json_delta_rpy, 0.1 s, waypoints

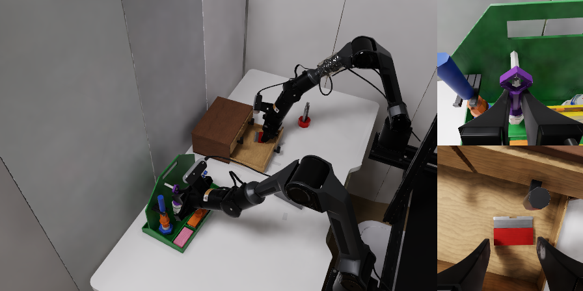R 417 -179 36, 31 10 -95, 31 -95 0, 58. L 521 272 126, 87 -7 -48, -8 -100 -1, 13. Camera 95 842 1046, 32 -63 -71, -89 -45 0

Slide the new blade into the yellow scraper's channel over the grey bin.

{"right": {"position": {"x": 6.7, "y": 2.2, "z": -5.8}, "rotation": {"roll": 0.5, "pitch": -2.1, "yaw": 0.1}, "grip": 0.59}, "left": {"position": {"x": 4.1, "y": -1.4, "z": -1.4}, "rotation": {"roll": -0.7, "pitch": 0.4, "yaw": 0.4}, "grip": 0.00}}
